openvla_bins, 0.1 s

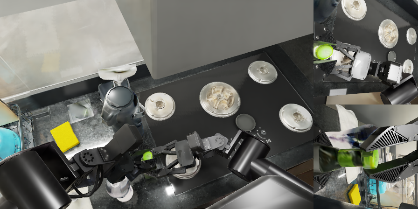R -34 203 748, -93 31 17, -20 -86 47, 44. L -21 151 661, 57 7 82, 50 76 -41, 31. Camera 861, 0 -48 -88

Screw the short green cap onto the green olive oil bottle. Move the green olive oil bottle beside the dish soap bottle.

128 128 128 128 121 115 0 128 129 128 128 134 139 0
